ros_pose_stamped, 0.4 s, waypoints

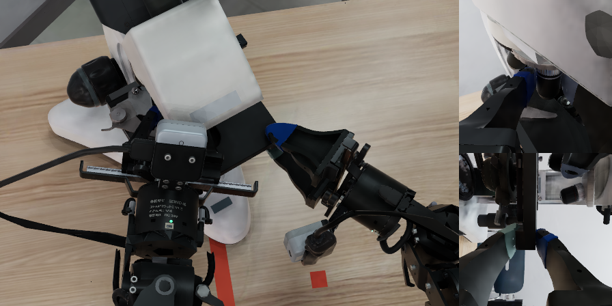R 418 -64 172, 68 73 0, 0 0 100, 17. L 443 31 223, 98 -18 -11, -20 -96 -19, 23. Camera 131 23 824, 39 -6 -92, -15 -99 0
right_pose: {position: {x: 0.4175, y: -0.0639, z: 0.1725}, orientation: {x: 0.259, y: 0.659, z: 0.657, w: 0.258}}
right_gripper: {position: 0.0168}
left_pose: {position: {x: 0.4427, y: 0.0307, z: 0.2232}, orientation: {x: -0.731, y: 0.138, z: -0.668, w: 0.004}}
left_gripper: {position: 0.0235}

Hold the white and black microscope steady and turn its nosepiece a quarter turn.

right_gripper: {position: 0.0000}
left_pose: {position: {x: 0.4445, y: 0.0386, z: 0.2235}, orientation: {x: -0.719, y: 0.271, z: -0.638, w: -0.054}}
left_gripper: {position: 0.0000}
